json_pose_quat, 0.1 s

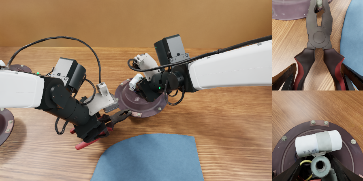R 415 -2 87, 47 51 -72, 75 -67 1, 39. L 290 117 51, 20 -41 -89, -86 -51 4, 68. Camera 1 -1 531, 67 3 -74, 3 -100 -1
{"right": {"position": [0.415, -0.002, 0.087], "rotation": [0.149, -0.845, -0.380, -0.345], "gripper": 0.039}, "left": {"position": [0.290, 0.117, 0.051], "rotation": [0.133, 0.848, -0.476, 0.193], "gripper": 0.068}}

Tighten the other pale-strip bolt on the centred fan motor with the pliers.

{"right": {"rotation": [0.149, -0.845, -0.381, -0.345], "gripper": 0.031}, "left": {"position": [0.307, 0.118, 0.056], "rotation": [0.164, 0.785, -0.555, 0.224], "gripper": 0.062}}
